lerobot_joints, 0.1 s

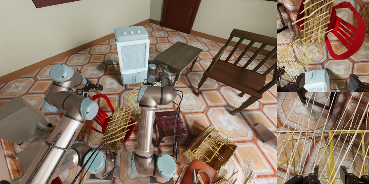R joints 86 -40 64 -115 -90 -34, 792 -137 467, 0 0 -100, -50 87 0, 45. L joints 72 -126 112 -104 -83 -16, 377 264 878, 49 -2 -87, 1 100 -2, 88. Camera -95 -56 1424, 65 4 -76, 5 -100 -1
{"right_j1.pos": 85.6, "right_j2.pos": -39.7, "right_j3.pos": 64.0, "right_j4.pos": -114.5, "right_j5.pos": -90.0, "right_j6.pos": -33.9, "right_grip.pos": 51, "left_j1.pos": 72.2, "left_j2.pos": -126.2, "left_j3.pos": 111.7, "left_j4.pos": -103.8, "left_j5.pos": -82.7, "left_j6.pos": -15.9, "left_grip.pos": 100}

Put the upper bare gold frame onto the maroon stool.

{"right_j1.pos": 88.3, "right_j2.pos": -33.6, "right_j3.pos": 56.3, "right_j4.pos": -112.5, "right_j5.pos": -90.0, "right_j6.pos": -32.7, "right_grip.pos": 52, "left_j1.pos": 72.2, "left_j2.pos": -126.2, "left_j3.pos": 111.7, "left_j4.pos": -103.8, "left_j5.pos": -82.7, "left_j6.pos": -15.9, "left_grip.pos": 100}
